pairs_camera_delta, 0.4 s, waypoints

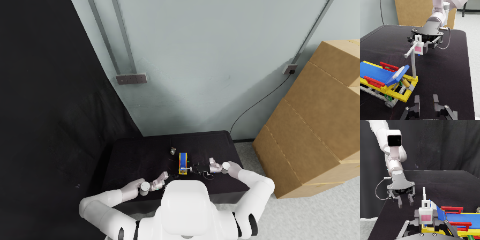R 93 378 1072, -100 5 1, -3 -76 65, 23. L -17 448 1068, 87 -6 48, 40 67 -63, 24. Camera 1181, -3 -67 -74

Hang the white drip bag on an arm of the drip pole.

R: position x=-3 y=+1 z=+0 rotation rx=+0.1 ry=+0.0 rz=+0.0 grip=-12 | L: position x=+0 y=+0 z=+0 rotation rx=-0.1 ry=+0.1 rz=+0.1 grip=-1
